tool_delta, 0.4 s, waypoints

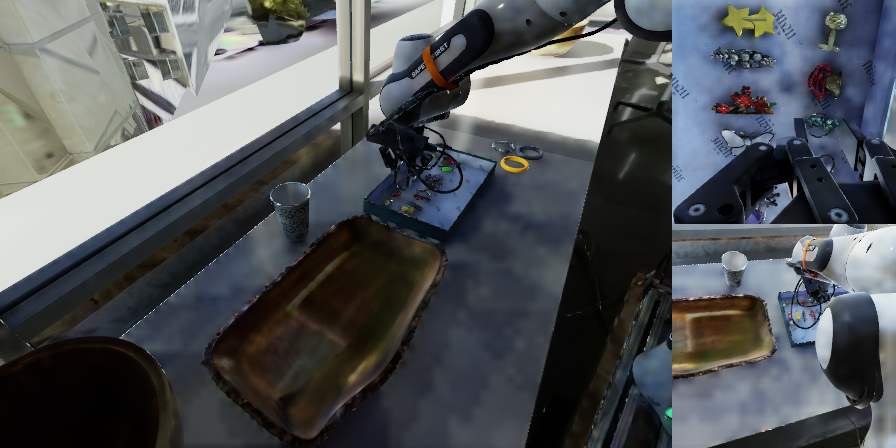R 154 540 787, 1 100 1, -83 0 55, 31. Camera 574, -3 66 75, 100 4 0

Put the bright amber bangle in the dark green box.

R472479455500501499500
